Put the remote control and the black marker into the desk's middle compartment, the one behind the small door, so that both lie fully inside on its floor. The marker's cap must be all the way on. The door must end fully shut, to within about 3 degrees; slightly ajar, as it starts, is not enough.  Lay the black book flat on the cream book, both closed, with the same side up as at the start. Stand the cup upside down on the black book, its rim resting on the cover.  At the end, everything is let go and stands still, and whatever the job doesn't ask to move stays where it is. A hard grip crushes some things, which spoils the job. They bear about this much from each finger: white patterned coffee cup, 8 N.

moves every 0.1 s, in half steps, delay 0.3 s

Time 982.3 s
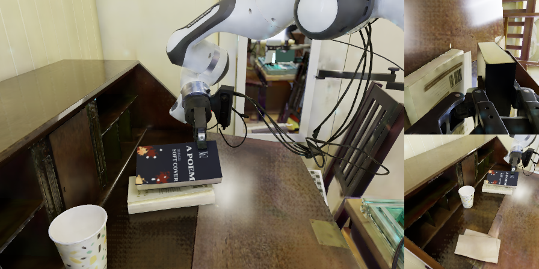C524 R499585405510540409501408460030e563500394

R468508505499508504515
R469508504500508503508
R473508502499508502500
R474510500499508502500
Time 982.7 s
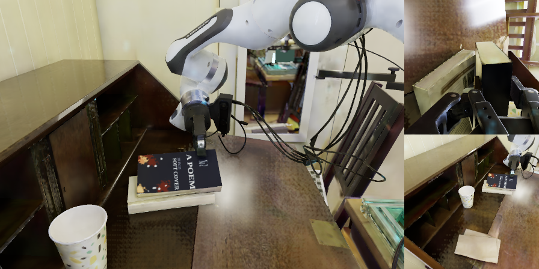C524 R498588406510539408501408461045e562504395

R477510500499506502500
R482510501
R486508502
R493504502
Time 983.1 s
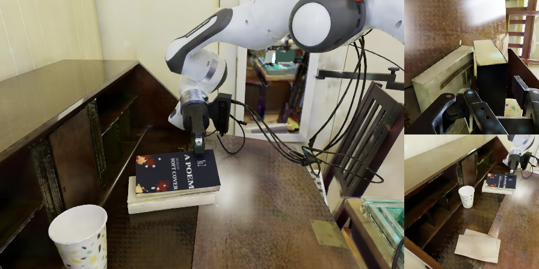C524 R496588406508539408501408461045e562505396

hold
R498508503517500501521
R498518506533500503521
R499516514539500503518
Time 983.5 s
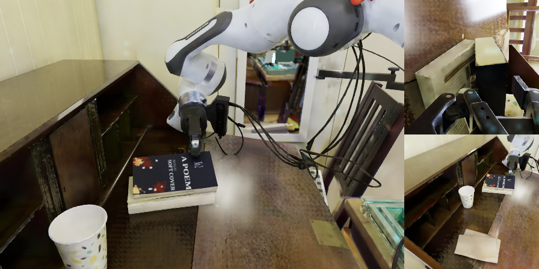C524 R495589406506539408501408461045e562506396

R509506520536496500509
R518496529528494500500
R523494536523494500500
R528496530516494500500
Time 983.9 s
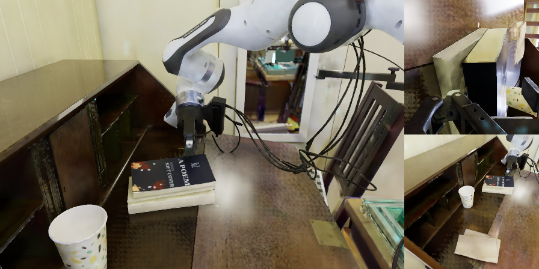C524 R490593409503551414501414449066e561504394

R524482537511494499500
R518464548510492497500
R519466541508492499500
R522476530505492497500
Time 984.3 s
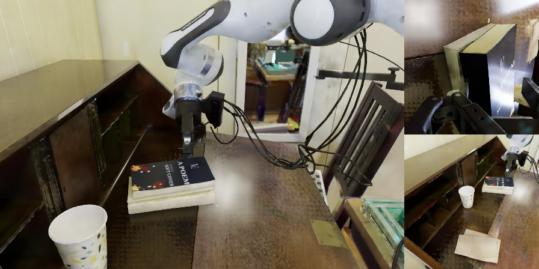C524 R489592414502557418501418443066e561501393

R524494514504492495500
R526504505502492494500
R524508501502492494500
R524508501502492494500
